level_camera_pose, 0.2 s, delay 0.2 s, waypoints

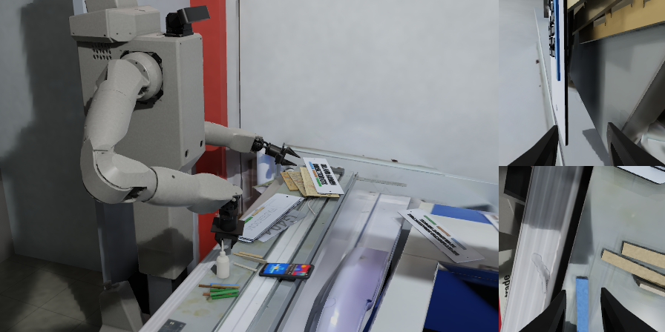R -74 847 1557, -6 95 31, 99 10 -10, 28. L 229 861 2436, 92 37 -11, -38 93 -2, 40. Camera 896, 0 34 94, 100 0 0
R482712639494595531599510490028 L557715859592537489462593498040

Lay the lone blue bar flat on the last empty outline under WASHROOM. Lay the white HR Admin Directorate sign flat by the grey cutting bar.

R481714636494595530599509490030
